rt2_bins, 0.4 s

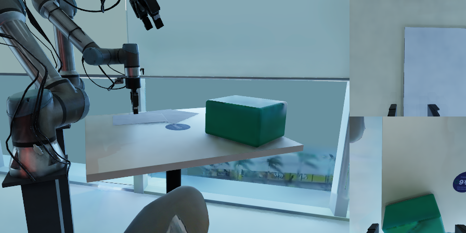R 373 -299 415, 48 7 -87, -7 100 5, 88. L 391 134 66, 4 0 -100, 12 99 0, 40. Camera 131 -1109 331, 34 91 -23, 94 -35 0

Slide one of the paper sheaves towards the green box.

0 128 128 128 128 128 128 0 128 128 120 129 129 128 138
